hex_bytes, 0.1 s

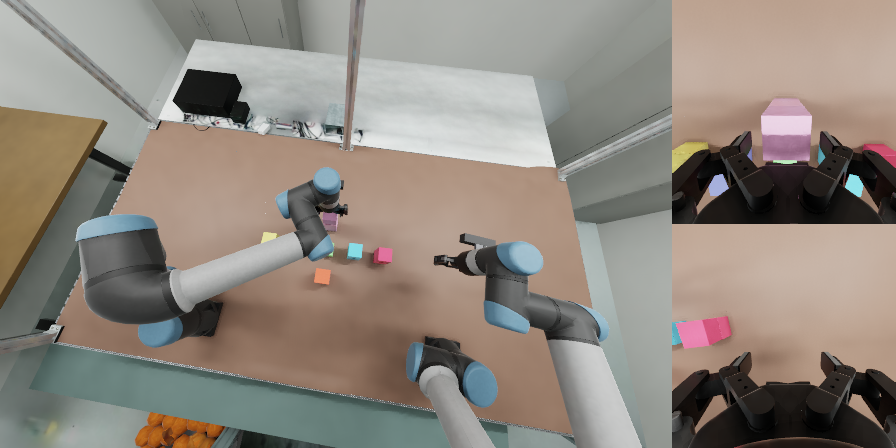R 411 718 45, 0 100 0, 97 0 -25, 85. L -25 775 266, 0 100 0, 99 0 -13, 85. Camera 959, 0 96 27, 100 0 0

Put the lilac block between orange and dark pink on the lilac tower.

8008008008008008000007FE7FF7B3800800800016
